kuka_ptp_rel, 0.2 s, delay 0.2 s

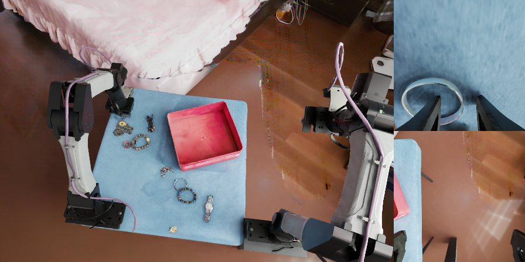R joints -14 74 90 -78 -5 -11, 278 -360 312, 47 -2 -88, -2 -100 1, 90. L joints 1 125 87 -52 0 1, 403 316 15, 0 0 -100, -1 -100 0, 31. Camera -104 -30 908, 46 3 -89, 11 -99 2

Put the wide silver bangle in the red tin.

L: PTP_REL {A1 0.14, A2 0.02, A3 0.09, A4 -0.08, A5 0.08, A6 0.04}
L: GRIP(25.8)
